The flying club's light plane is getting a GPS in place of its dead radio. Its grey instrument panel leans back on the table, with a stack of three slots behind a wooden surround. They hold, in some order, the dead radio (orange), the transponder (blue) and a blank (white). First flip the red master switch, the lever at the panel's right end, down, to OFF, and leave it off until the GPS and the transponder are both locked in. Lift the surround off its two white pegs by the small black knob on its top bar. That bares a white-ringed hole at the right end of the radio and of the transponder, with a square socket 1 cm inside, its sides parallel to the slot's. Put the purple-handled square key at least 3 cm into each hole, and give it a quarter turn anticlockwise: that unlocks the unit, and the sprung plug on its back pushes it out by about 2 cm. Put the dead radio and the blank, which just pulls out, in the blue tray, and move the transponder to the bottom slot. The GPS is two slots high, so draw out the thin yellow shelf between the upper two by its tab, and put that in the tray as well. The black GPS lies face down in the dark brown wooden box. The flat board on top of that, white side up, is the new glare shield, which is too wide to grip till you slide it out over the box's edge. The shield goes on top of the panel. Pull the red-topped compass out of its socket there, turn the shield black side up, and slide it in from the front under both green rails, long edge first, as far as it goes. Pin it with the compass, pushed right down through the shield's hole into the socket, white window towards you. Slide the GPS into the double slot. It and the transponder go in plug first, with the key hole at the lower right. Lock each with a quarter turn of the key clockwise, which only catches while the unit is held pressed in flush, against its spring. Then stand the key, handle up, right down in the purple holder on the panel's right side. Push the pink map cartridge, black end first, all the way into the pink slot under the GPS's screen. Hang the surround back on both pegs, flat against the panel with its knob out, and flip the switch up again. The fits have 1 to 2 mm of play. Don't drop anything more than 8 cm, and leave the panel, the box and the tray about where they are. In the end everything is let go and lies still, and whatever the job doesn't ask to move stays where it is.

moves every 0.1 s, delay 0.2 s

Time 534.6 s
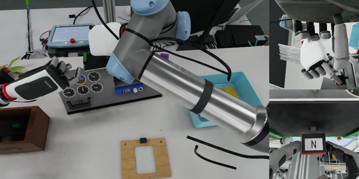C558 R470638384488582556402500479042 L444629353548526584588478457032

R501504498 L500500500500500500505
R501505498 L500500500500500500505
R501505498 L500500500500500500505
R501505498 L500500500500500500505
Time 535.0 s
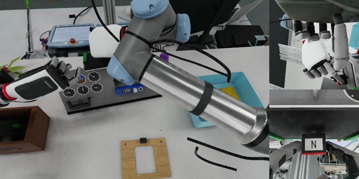C558 R470640383488582556402500479042 L444629353548526584588478457032

R501505498 L500500500500500500505
R500504498
R500502499
hold
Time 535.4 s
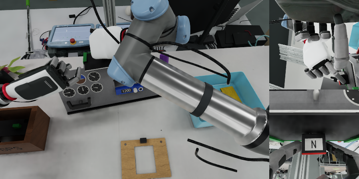C558 R471641383488582556402500479042 L444629353548526584588478457033

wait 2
R500501499500500500528
R500501499500500500528
R500501499500500500527
R501500500500500500508
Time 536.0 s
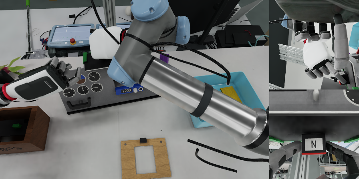C558 R470641383488582556402500479045 L444629353548526584588478457033

R501499501500500500505
R501499501500500500505
R501499501500500500505
R501499501500500500505
R501499501500500500505
R500499501500500500505
R500500500500500500505
R500500500500500500505
R499499500500500500505
R499499500500500500505
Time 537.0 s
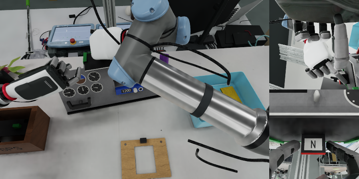C558 R471642383488582556402500479052 L444629352548527584588478457033

R499500500500500500505 L493504497498499501500
R500500500500500500505 L475513490492499506500
R500500500500500500505 L448524478483497512500
R500499500500500500505 L423531464474495516500
R500500500500500500505 L407533447468492517500
R500500500500500500505 L402530434465490516500
R499500500500500500505 L409522427466488514500
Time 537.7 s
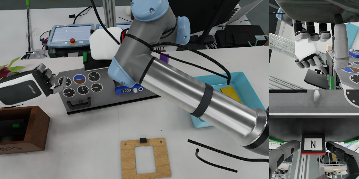C558 R471642383488582556402500479052 L425638343538551577592482466033

R499500500500500500505 L427514433471489510500
R500500500500500500505 L453507452481492506500
R500500500500500500505 L478503477491496502500
R500500500500500500505 L494501493
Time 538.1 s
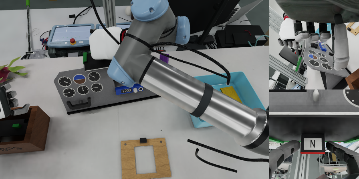C558 R471641383488582556402500479052 L395645319519582554598487485033

R500500500500500500505
R500500500500500500505
R500500500500500500505
R500500500500500500505 L498505499498499501500
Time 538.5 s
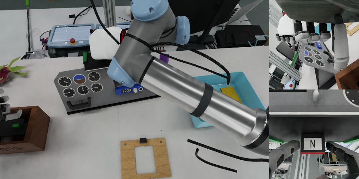C558 R471641383488582556402500479052 L391646316517585550598487488033

R500500500500500500505 L490518496492495504500
R500500500500500500505 L481533492484490508500
R500500500500500500505 L475540486480487510500
R500500500500500500505 L477536483480487510500
R500500500500500500505 L483524485486491507500
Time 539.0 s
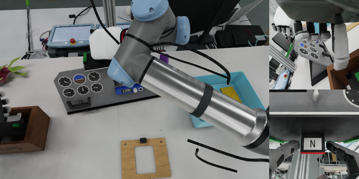C558 R471641383488582556402500479052 L387653314508591541600492497033

R500500500500500500505 L493512492493496503500
R500500500500500500505 L498504497
R500500500500500500505
R500500500500500500505
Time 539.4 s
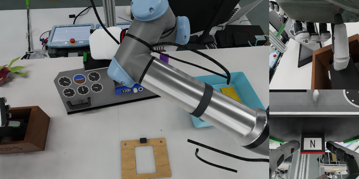C558 R471641383488582556402500479052 L382660310498596526600500508033

R500500500500500500505
R500500500500500500505 L500510502
R500500500500500500505 L501528507499501500500
R500500500500500500505 L502535509
R500500500500500500505 L502523506
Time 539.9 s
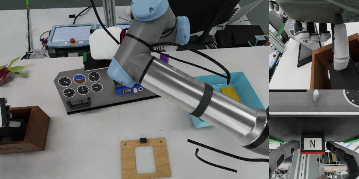C558 R471641383488582556402500479052 L382662310498597526600500508033

R500500500500500500505 L502506502
R500500500500500500505
R500500500500500500505
R500500500500500500505
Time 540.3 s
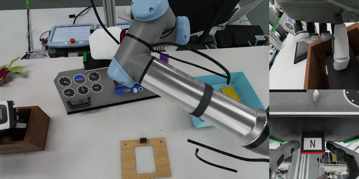C558 R471641383488582556402500479052 L382670312498597525600500507033

R500500500500500500505 L501499500501501500462
L501499500501501500462
L500500500500500500483
L500500500500500500483
L500500500500500500483
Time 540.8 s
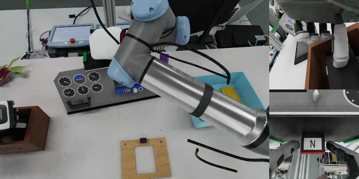C558 R471641383488582556402500479052 L382670312499596526600500506023

L499500500
hold
hold
hold
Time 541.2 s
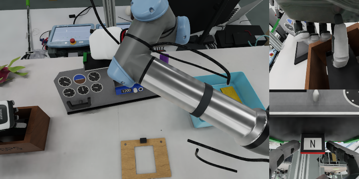C558 R471641383488582556402500479052 L382670312499597526600500506023

hold
L499485502499499499490
L496449505498496495490
L491405505497493491490
L486379499497491489490
L484385490496492491490
L487419488497494494490
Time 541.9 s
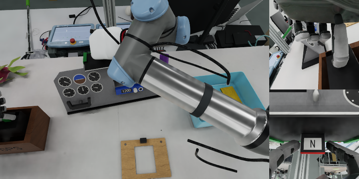C558 R471641383488582556402500479052 L380649313504597524599493512023

L493462493499497497490
L498490498
hold
hold
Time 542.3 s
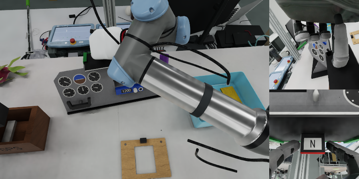C558 R471641383488582556402500479052 L376623309510597521597486519023

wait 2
L502501500499500500490
L506503500497499498490
L512505501494498496490
L519508502491497493490
L526510503488496492490
